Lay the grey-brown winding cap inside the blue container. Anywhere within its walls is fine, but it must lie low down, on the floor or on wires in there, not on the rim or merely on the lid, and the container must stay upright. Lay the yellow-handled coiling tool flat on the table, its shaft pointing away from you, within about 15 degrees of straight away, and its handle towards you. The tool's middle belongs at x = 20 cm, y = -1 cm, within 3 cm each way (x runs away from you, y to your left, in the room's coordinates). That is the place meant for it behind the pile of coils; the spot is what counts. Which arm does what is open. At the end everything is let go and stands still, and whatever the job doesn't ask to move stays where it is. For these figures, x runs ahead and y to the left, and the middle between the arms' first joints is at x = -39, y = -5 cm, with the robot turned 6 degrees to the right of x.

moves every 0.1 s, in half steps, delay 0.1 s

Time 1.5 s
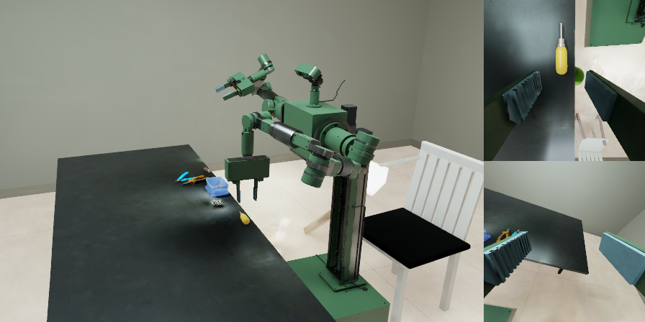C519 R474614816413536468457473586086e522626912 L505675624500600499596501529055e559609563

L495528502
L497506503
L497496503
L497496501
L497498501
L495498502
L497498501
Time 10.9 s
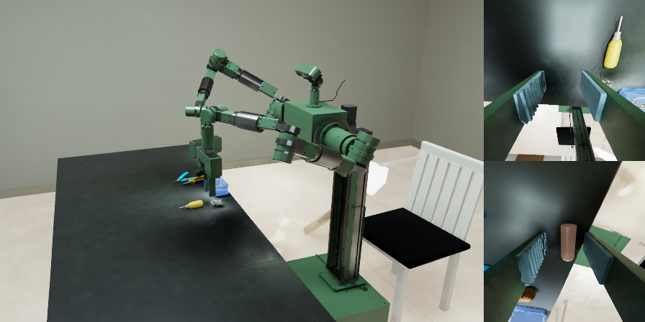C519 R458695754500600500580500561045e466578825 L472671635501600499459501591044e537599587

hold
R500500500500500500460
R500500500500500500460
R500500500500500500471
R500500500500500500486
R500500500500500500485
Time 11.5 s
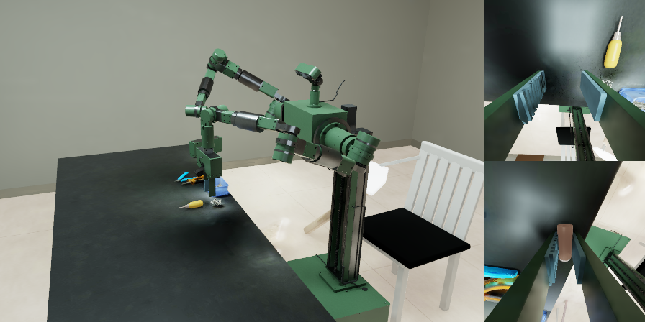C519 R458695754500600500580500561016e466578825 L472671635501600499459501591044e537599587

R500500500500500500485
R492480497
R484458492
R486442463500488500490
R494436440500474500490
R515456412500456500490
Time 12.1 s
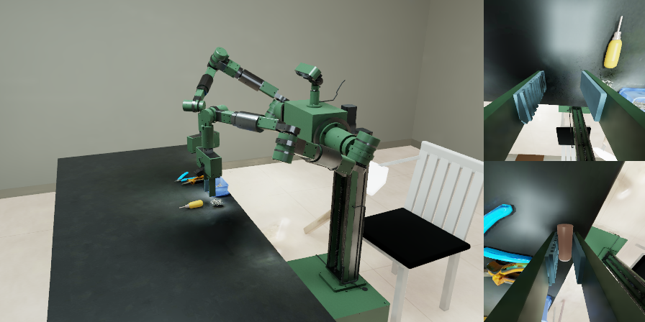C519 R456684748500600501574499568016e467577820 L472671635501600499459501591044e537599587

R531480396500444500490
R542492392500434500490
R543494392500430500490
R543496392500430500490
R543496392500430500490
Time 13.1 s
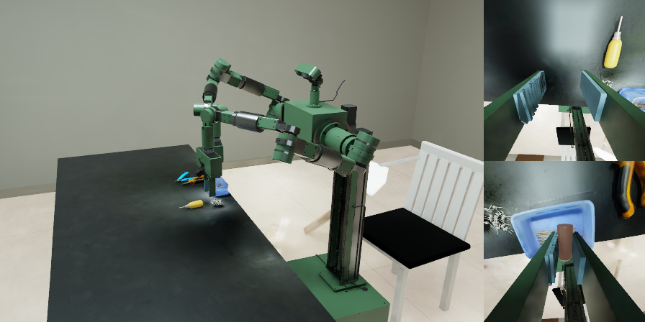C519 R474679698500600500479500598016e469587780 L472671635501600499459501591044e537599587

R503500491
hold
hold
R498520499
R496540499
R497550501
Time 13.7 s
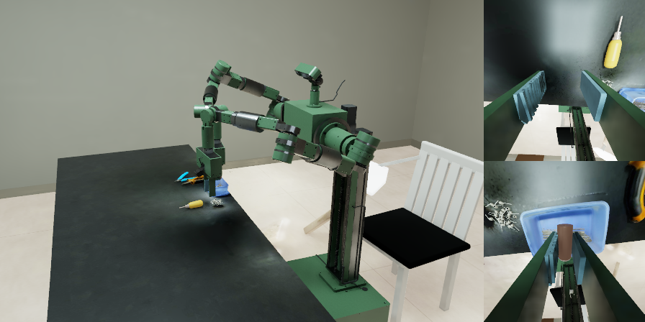C519 R474682697500600500478500598016e469589777 L472671635501600499459501591044e537599587

R500550500
R500538500
R500526500
R500512500
hold
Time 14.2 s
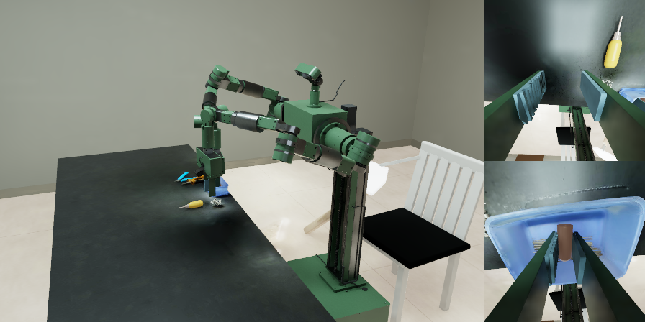C519 R474691697500600500478500598016e468593776 L472671635501600499459501591044e537599587

hold
hold
R500500500502500501514
R500500500502500501514
R502500501500500500509
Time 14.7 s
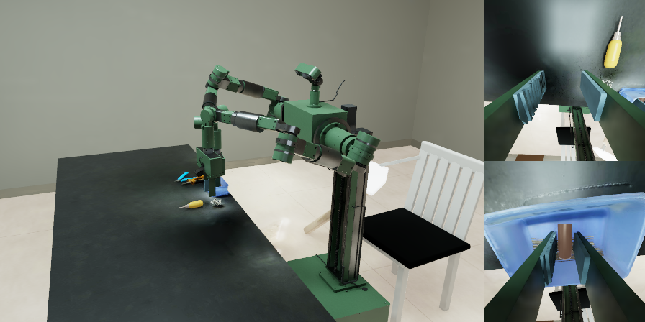C519 R474692697500600501478499598025e468594775 L472671635501600499459501591044e537599587

hold
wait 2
R500478500
R500456500
R499426504
R497406509
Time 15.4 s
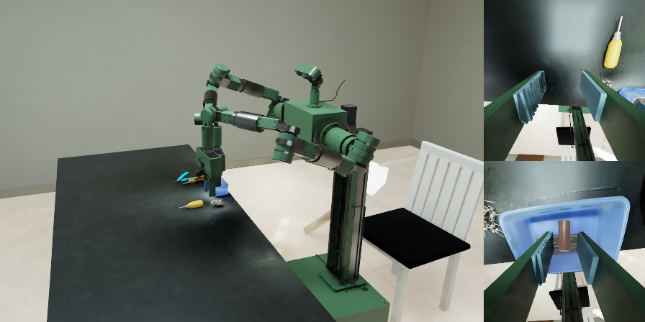C519 R474684697500600501478499598029e468589779 L472671635501600499459501591044e537599587

R483414551
R473430590
R468446599
R470456593
R478468573
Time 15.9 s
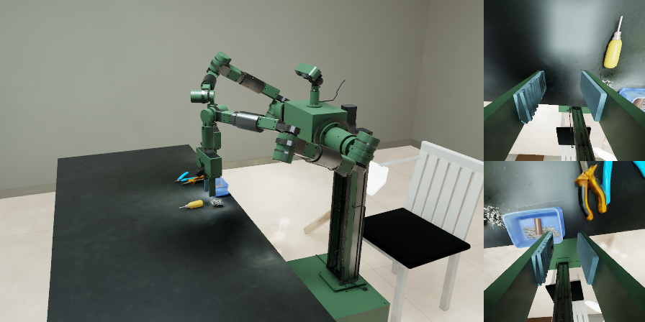C519 R469667714500600501478499598029e468579794 L472671635501600499459501591044e537599587

R483474553
R492488527
R497496508
hold
hold
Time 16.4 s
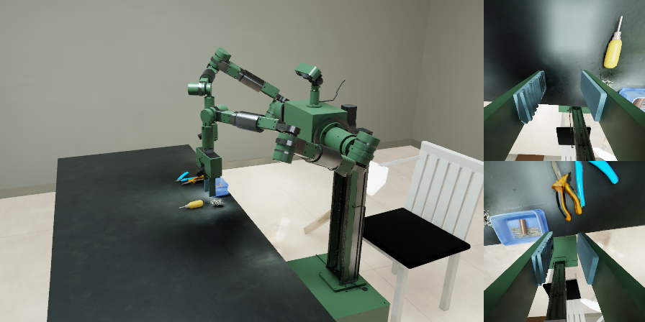C519 R466663724500600501479499598029e468577805 L472671635501600499459501591044e537599587

hold
hold
hold
hold
hold
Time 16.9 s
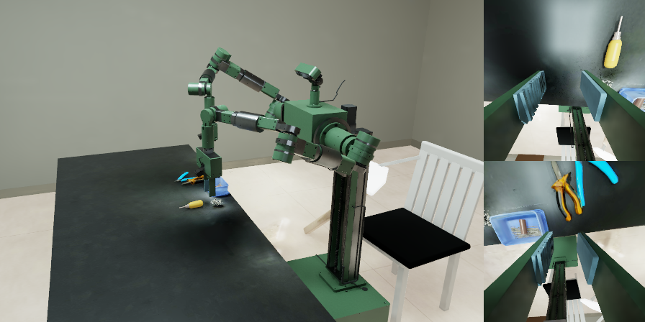C519 R466663724500600501479499598029e468577805 L472671635501600499459501591044e537599587

hold
hold
hold
hold
hold
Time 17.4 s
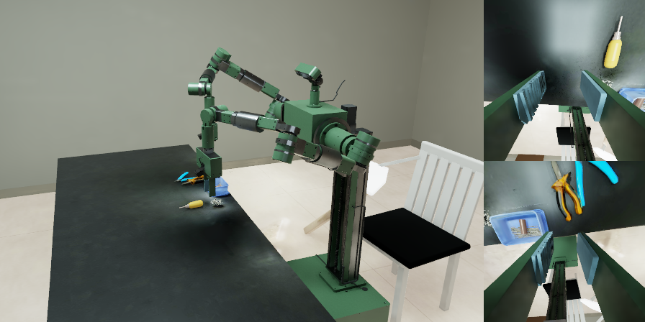C519 R466663724500600501479499598029e468577805 L472671635501600499459501591044e537599587

done
